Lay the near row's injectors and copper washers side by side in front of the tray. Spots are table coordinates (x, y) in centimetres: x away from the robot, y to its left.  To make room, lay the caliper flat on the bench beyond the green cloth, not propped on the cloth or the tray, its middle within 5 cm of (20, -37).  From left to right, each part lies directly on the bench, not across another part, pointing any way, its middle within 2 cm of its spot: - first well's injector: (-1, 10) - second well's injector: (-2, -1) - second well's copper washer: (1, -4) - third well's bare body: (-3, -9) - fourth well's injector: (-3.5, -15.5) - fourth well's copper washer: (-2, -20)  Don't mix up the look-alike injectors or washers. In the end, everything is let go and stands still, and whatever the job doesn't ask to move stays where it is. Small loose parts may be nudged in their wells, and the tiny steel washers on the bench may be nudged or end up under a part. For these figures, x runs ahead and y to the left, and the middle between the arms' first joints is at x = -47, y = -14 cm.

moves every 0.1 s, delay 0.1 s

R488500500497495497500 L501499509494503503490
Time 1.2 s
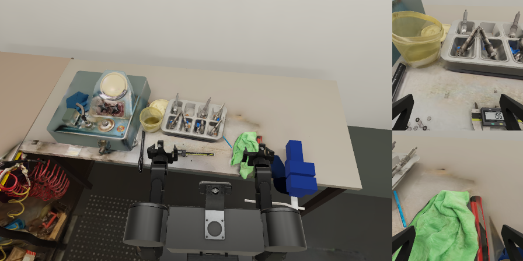C558 R572770391503539592600498498099e581779275 L458770395503537593600501496099e440779282

R477498500494491493500 L503500516488506505490
R467496500494487490492 L501487531490508507482
R466490503495486489492 L502479540491509507489
R466490503494486488491 L503483538489509507483
R464491503494486489500 L503488536488509507489
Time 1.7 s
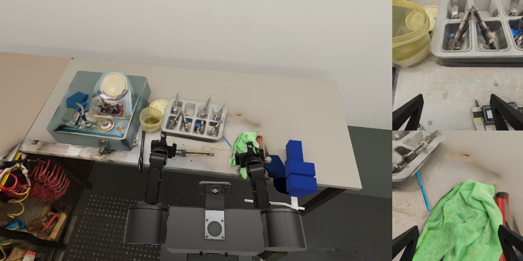C558 R557773390491555583597486520089e583779282 L460772402509561578598509482071e435776297

R465492502495485489494 L502489537488508508483
R466493502494485488500 L501489538488508508490
R467496502493486488494 L503489538487509507486
R465496504494486489500 L501491538487508508491
R463500503493486490494 L500492539487508507488
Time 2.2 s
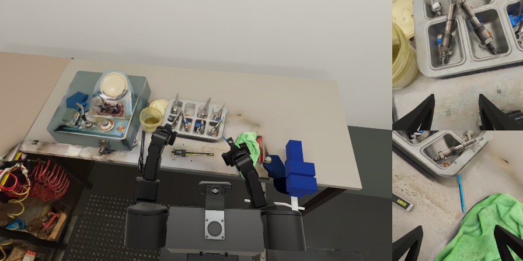C558 R539772390483569571584473547080e583777297 L463771416511581558591515462045e431766322

R463501502492486490500 L501494538486508507493e489460555
R460500502492486491494 L499495540486507508492e491455555
R459500503492486491500 L496496540486507510500
R459502502492486490495 L498502539486506507494
R460502502492486490500 L501508537486506506500
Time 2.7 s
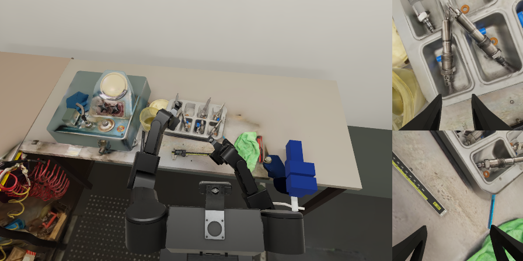C558 R522774390482583553564469570071e581770316 L464772431506594534582515445032e430750343

R460503502491485491495e517458566 L504511526491503503500e507464533
R461503503492486490500e527439581 L503510518496500501500e503475520
R480507509497484480500 L496505509499500503500
R475510505492486485500 L493496508
R465511500492486487495e475453546 L497487509
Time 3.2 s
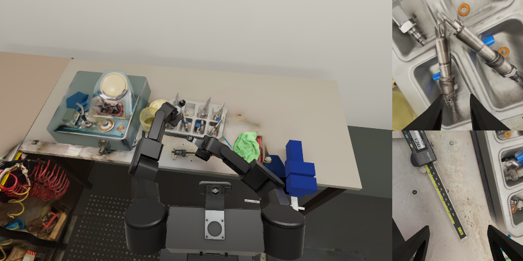C558 R504775390483592535542475587066e583753342 L467780436505597524579511440030e433741353

R464508501493486487495e466457540 L497486509
R478500506498492492500 L497486509e494486507
R481502505498494494500 L497486509e493485507
R481505501495493493500e477474517 L494484510503500502500
R478505501495493493500e473468520 L494483511503499501500
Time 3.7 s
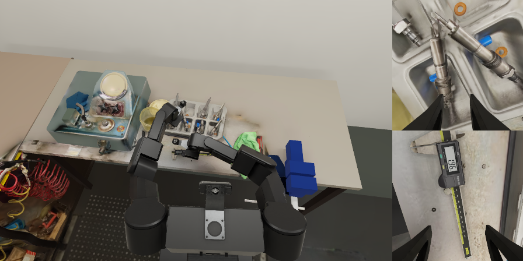C558 R491781388493598516520486597061e571737356 L467781436504597524579511440030e432739353

R483495508501494495500 L496483510503499501500
R488500504499496496500 L496484510
R490503501498496496500e484478510 L497484510e493485507
R489502500498496497500e484474511 L496484509e493484507
R492495507502496496500 L493483510503500502500
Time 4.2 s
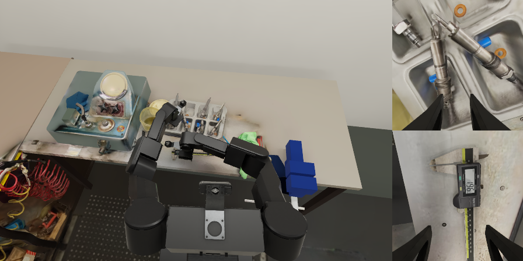C558 R485782389497599512512488599061e563728362 L468781436505597523579510440030e431738353

R491497504500497498500 L494483510503499501500
R490501500499496498500e483479506 L497483510503500500500
R489500500499497497500e482474508 L498483510503500500500
R496495507503498496500 L497483510503499500500
R496496503 L497483511503499501500e495486507
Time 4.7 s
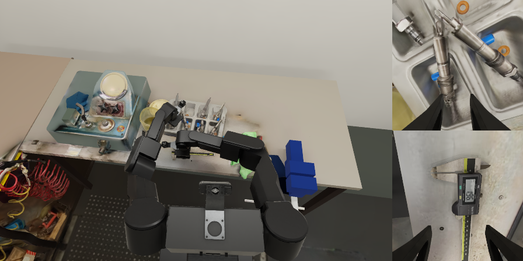C558 R482781390501599511507489599061e557719365 L467781436504597523579511440030e430737354

L497483511503500501500e495486507
L494483511504500502500
L493485510503499501500
L494486508
L495486509503499501500
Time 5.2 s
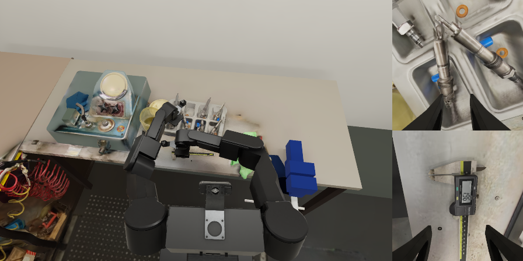C558 R481781390501599511506489599061e556718366 L467780436505597524579511440030e429736354

L495486509503499501500
L495486508
L495486508
L495486509
L495486509
L495486509
L495486509
L495486508
L495486508
L495486509
L495486509
L495486508
L495486509
L495486509503499501500
L495486508
L495486508
L495486508
L495487508
R499509504 L493491510502498501500
R499517508 L491495512502497501500
R502522509 L491497514502497501500
R504524507e490497500 L491497515502497501500
R504523502e491497500 L493496514502498502500
R505520501500501497500 L497496513502499502500
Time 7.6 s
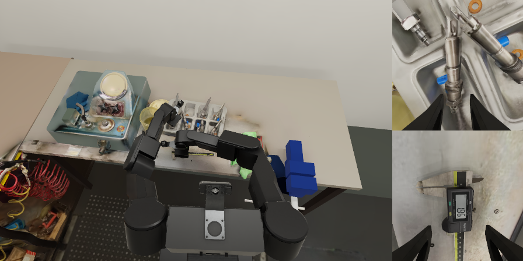C558 R481791392500599511505489599061e553717365 L464785438504597524581511443030e430735355

R501509504 L501496513e503486510
R502508501 L501496513e503486510
R502506500 L499495513
R502504500 L497496513
R502504500 L499494511
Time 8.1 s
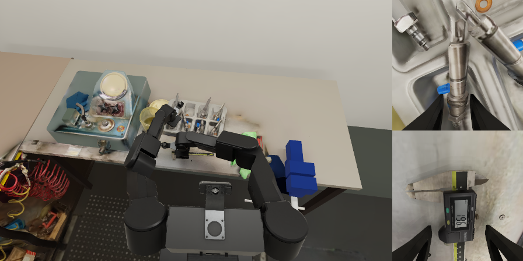C558 R481792394500599512507488599061e551717365 L464790440504597524581511443030e431733357

R501503499e497494501 L500491511
R501503499e497494501 L499490510
R502505498 L499490509
R501503499500500499492 L499490508502500502492
R501503498500500499492 L499490508502500502492
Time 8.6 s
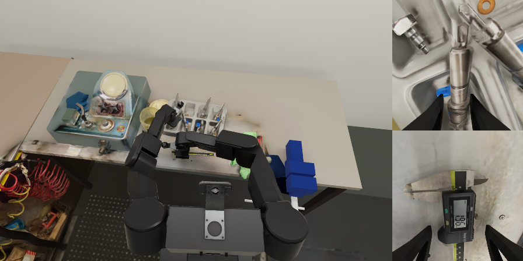C558 R481792394500599512507488599060e550715366 L464790440504597524581511443028e432733357

R501503499500500500485 L500490508502500501485
R502503499499500500485 L499490508502500501487
R502503499499500500485 L499490507502500501488
R502503500500501500485 L498490507502500501492
R502503500500501500485 L498490507502500501492
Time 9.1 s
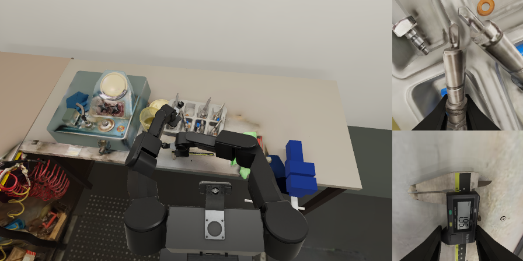C558 R480792394500599512506488599038e550715366 L464790441504597525581511443019e432733357

R502503499499501499492 L498490507502500501492
R502503499499500499492 L498490507
R502489500500500500492 L497476506
R502475499 L497462504
R501465499 L497452504
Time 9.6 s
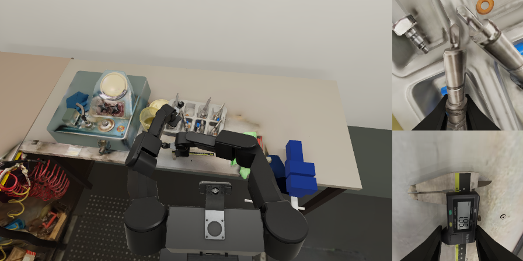C558 R480790392502599511506489599037e550714366 L464787439502597522581512442019e431732357

R501460504 L495449506504499499490
R504476506 L498461508505499499490
R504491504e506491503 L503471511506501498490
R505500501e504495501 L504482508504501498490e497490504
R506499503 L501485507503500499490
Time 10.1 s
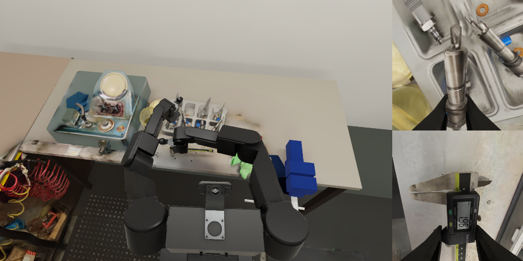C558 R479780393501599511506489599037e552709368 L463778439502597523581512443019e428731357

R505499503 L497484507503500501490
R505499502 L498484508503500500490
R505499502 L498484508503500500490
R505499502 L498484508503500500490
R505499503 L498485507503499500490
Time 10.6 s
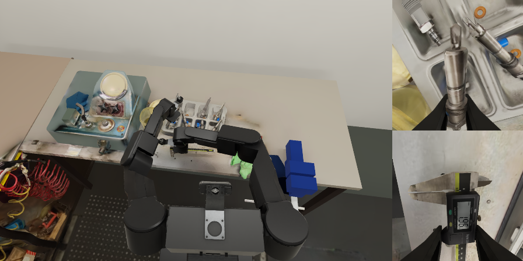C558 R479780393501599512505488599037e552708368 L463778439502597523581512443019e428730357

R506499503 L498486507503499500490
R505499503 L499486507503500500490
R504499502 L499486506
R503499502 L499486506
R503499502 L499486506
R503499502 L499486506
R503499502 L499486507503500500490
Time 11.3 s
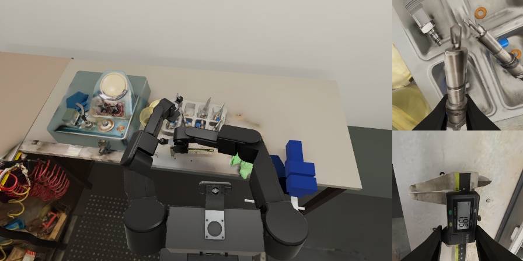C558 R480780393501599512506488599037e552708368 L463777439502597524581512443019e428730357

R503499502 L499487506
R503500502 L500491504
R502500501 L500495502
L500496502
L499496502
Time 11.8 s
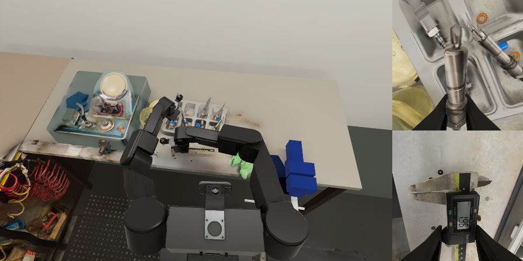C558 R481780393501599512506488599037e554708368 L463775440502597525581513443019e427729357

L500496502
L500496502
L500496502
L500496502
R513497504 L500496502
R526494508 L500496502
R537492513 L500497501
R537490513e531482504
R532489510e528480503 Le496493501
R519493506 Le495492502
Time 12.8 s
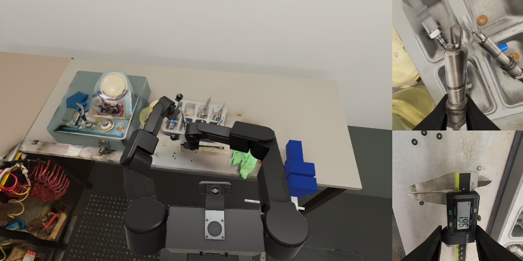C558 R496776398501599512507488599037e566704369 L464774441503597526582512443019e427728357

R520497505 L496499491499498501490
R525496504 L498499482497494499490
R536493509e527483499 L501503475497494497490
R526494510e517483500 L503515478496497497490
R524494510 L502527467493496497490e486514484
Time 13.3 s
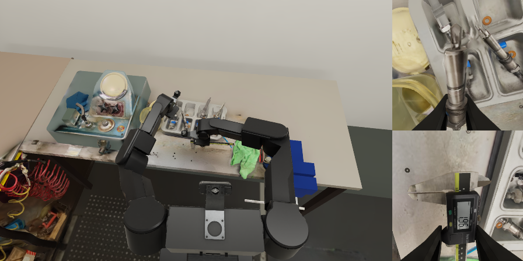C558 R508774401501599511507489599037e576698368 L462765439500596528585514450019e423726356

R523496507 L500536453489491497490e482517479
R532494511 L494538446489492501490
R527496512 L501540458490496499490
R524496514502500500490 L506539458490496498490e486508485
R524497514502497500490 L502534452489492497490e479496486
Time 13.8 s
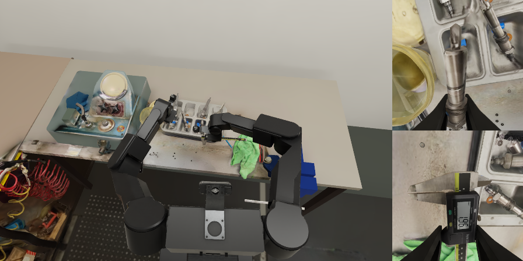C558 R521771405500599512505488599037e586693366 L462767427503598520594504465019e415727352

R533495519 L493528449490493502490
R528497517502502499490 L495519467494496501490
R526499519503501499490 L503518468494497499490e489497492
R525500519503497499490 L505520460491492498490e488494493
R532498524503499499490 L498515455491492501490
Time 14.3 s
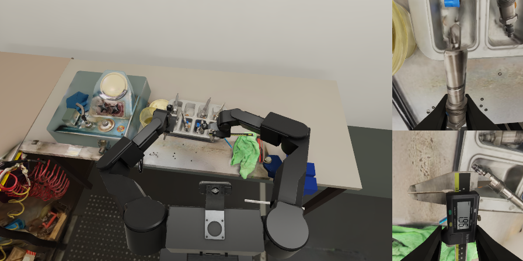C558 R531770410498599514499486599037e592691365 L459774409499600508598502478019e407723348

R528497520503502499490 L497503476497495499490
R527499521504501499490 L501512482498498499490
R524501523504497500490 L502524478496495498490e496500496
R530501528504498500490 L502535469493494498490e496502495
R526499522503502499490 L496527475493498502490
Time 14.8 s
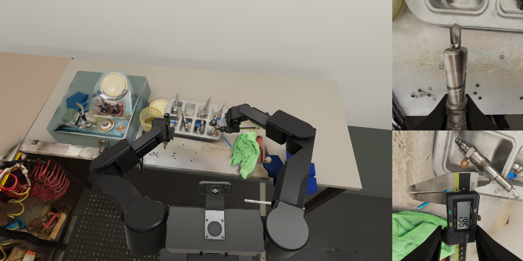C558 R543769420496598520493480598037e595689364 L458779399500600503599500489019e404720346

R525500522503501499490 L499520490
R523502525504497500490 L502528492
R528502532506498499490 L501537489496500499490e504506501
R519500522504500498490 L500534486495499500490e503501502
R518503520503499499490 L495528486494500503490
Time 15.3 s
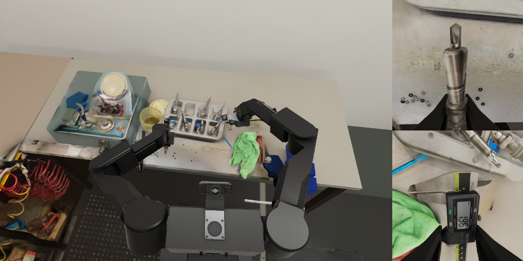C558 R555770429496596526491473596037e596689363 L459785398502600505599498489019e403720346

R518506524504496500490e492506503 L498513499
R525509530505498499490e487507504 L498513500
R516521523503499501490 L499512498e502498503
R507533514 L500511496498498499490e502496504
R502540505499499498490 L498506498
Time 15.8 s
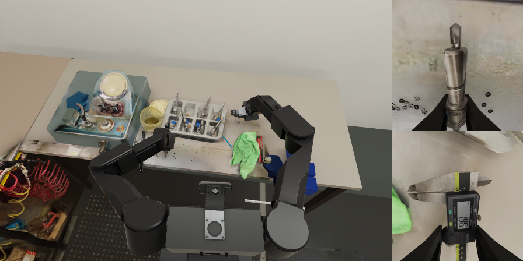C558 R565774441493594534485465593037e592690365 L458791396501600502599499489019e404720347

R501530504
R502521503 L499500502
R501517503
R498518501 Le502493505
R496517500 Le502492505
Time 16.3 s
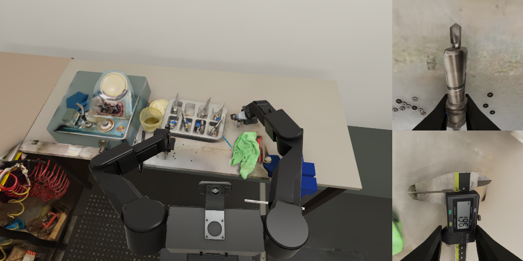C558 R567783443494594534485465593037e586696366 L458791396502600502599499489019e404719347

R496518498 L496500502
R496514499 L496502501
R497510500 L497502501
R498510499 L497502501
R497511499 L497502501
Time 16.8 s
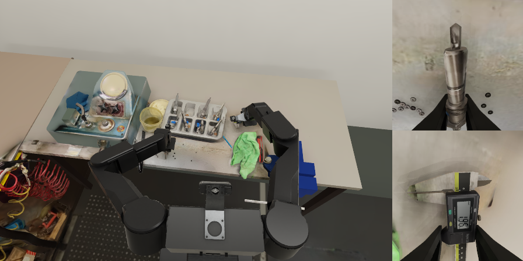C558 R567787443494594534485466593037e583699367 L459791396501600502599499489019e405717349

R496514498 L496501501e501495503
R495512498 L496502501e501494503
R495508498500499499514 L496500501499500501514
R496505499500499500513 L498501501499499501511
R497506498499499500510 L498501501500499500509
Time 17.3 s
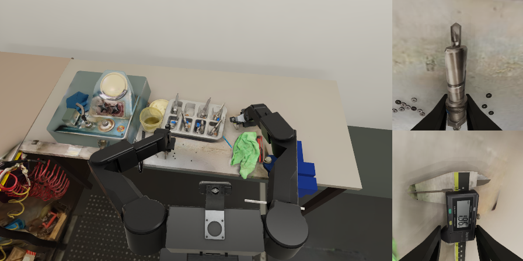C558 R566790443494594534485465593043e582701367 L458790397501600503599499489024e405715349

R499506498 L499503499
R498505498 L499504497
R497505498 L499504497
R496506497 L499504497
R497506497 L499505497
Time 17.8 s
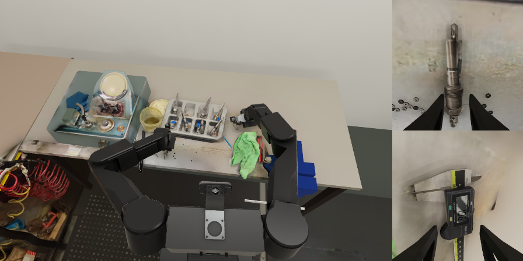C558 R566790443493594534485465592048e582701367 L458790397501600503599499489029e405715349

R496505497 L499505497
R497505498 L499504497
R497506498 L499504497
R497506497 L499504497
R497505497 L499504497
R496505497 L499504497
R497506498 L499504498
R497506497 L499504498
R497506497 L499504498
R496505497 L499504498
R497505498 L499504498
R497505498 L499504498
R497506497 L500504497
R496506497 L500503497
R496506497 L500503497
R497505498 L500503497
R496505497 L500503497
R497506497 L500503497
R496506497 L500503497
R497505498 L500503497
R497505498 L500503497
R496506497 L500503497
R497506497 L500503497
R496495494 L500489499
R496484491 L500475499
R496468485499500502500 L507460513503498500500
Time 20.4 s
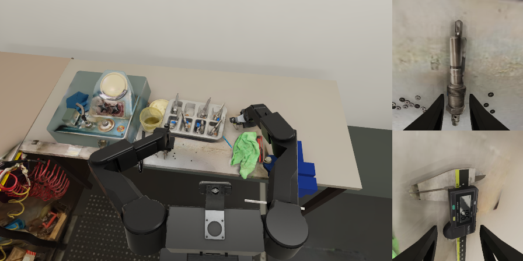C558 R565789441495594533484467593048e586698366 L456789395500600499600500492029e406714350

R503454484 L518445531508496500500
R507460482500503504500 L527453544512495500500
R507473480499505506500 L534471545512496500500
R508481480498506505500 L531485542510494501500e532494526
R506490486499504503500 L515485534508495501500
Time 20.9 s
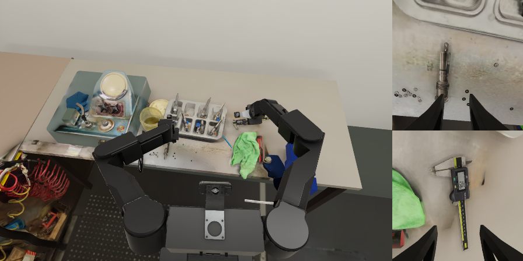C558 R570771434493594533495467594048e603690360 L465779405499600507600500501029e411710355

R507494488499504503500e522505488 L513482534508495501500
R510492487499507504500 L516484539509492501500
R514492484499509507500 L524484544510492501500
R515504485498506503500 L523482535509496500500
R512504485497506503500 L517481535509495501500
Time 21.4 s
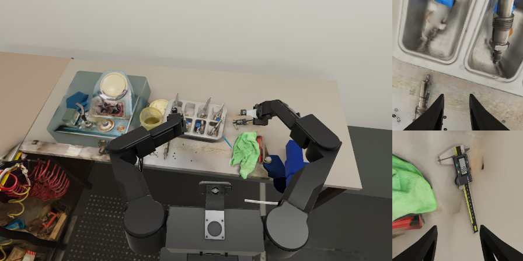C558 R578764428492594534510467594048e616689352 L475779418497599516599501513029e425712362

R510500485497508505500 L514481541510491501500
R513497483498508506500 L519481546510491501500
R516502487498506503500 L522480534508496500500
R515502486498506503500 L512485528507497501500
R511500485498508504500 L502489526507497501500
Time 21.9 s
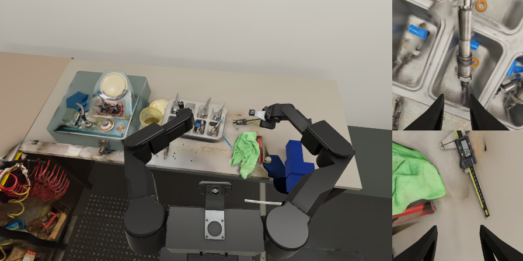C558 R584761423489594533525470592048e624689345 L482780429495597523597500523029e437714367

R512499484498507504500 L501493524505496501500
R514502487498506503500 L507494518504498501500
R509503489498505503500 L509493512503500501500
R505503490498503503500 L506491508
R505503491499503502500 L502491507
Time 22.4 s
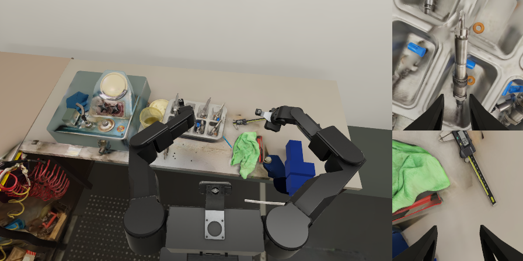C558 R588759418487593534536473589048e630689339 L482781434493596526596500527029e441715368

R506503493499503501500 L502490507
R505504492498502501500 L503490507
R505504493498503502500 L504491506
R506503493499503502500 L504491506
R504504494 L504491506
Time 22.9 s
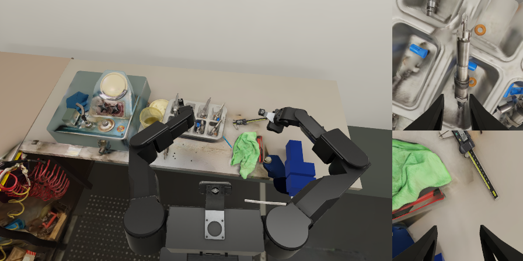C558 R591757416486593534541474587048e632689336 L481781434492596526596501527029e441715368

R501506495 L504491505
R498506497 L504491505
R498506497 L502492505
R499506498 L502492505
R499506498 L502492504
R499506498 L502492504
R499506498 L502492504
R499506498 L502492504
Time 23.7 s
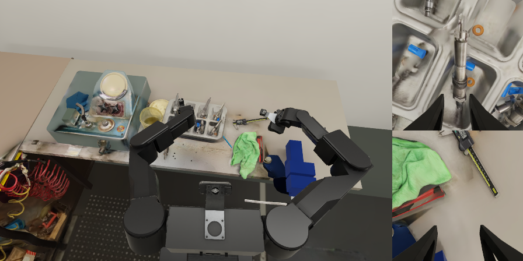C558 R592757415486593534542474587048e633689335 L482780435492596526596500527029e441714368

R499505498 L502492504
R499502500 L502492504
L502493504
L502496502
L502499501
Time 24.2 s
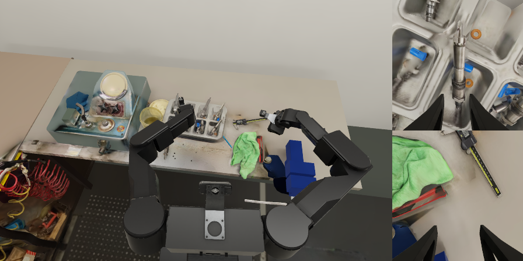C558 R592758414486593533542475587048e633689335 L482779436492596528596500527029e441714368

hold
hold
hold
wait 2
L499504501
L498509503
